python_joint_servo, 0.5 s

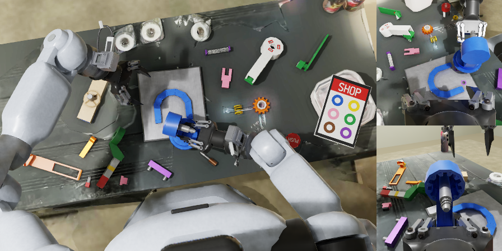R joints -73 65 3 84 0 2 -37, 334 -10 94, 40 76 -51, 88 -47 -1, 30. L joints 15 -59 34 -63 -1 -6 72, 451 63 173, -23 -53 -82, -92 40 0, 81. Camera 118 1 1500, 16 -3 -99, -18 -98 0
right.servo_j([-1.268, 1.134, 0.060, 1.460, 0.005, 0.037, -0.646])
right.gripper.move(0.030)
left.servo_j([0.259, -1.028, 0.598, -1.101, -0.021, -0.097, 1.251])
left.gripper.move(0.081)

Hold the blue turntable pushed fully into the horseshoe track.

right.servo_j([-1.185, 1.183, 0.011, 1.368, -0.028, 0.061, -0.671])
right.gripper.move(0.000)
left.gripper.move(0.080)
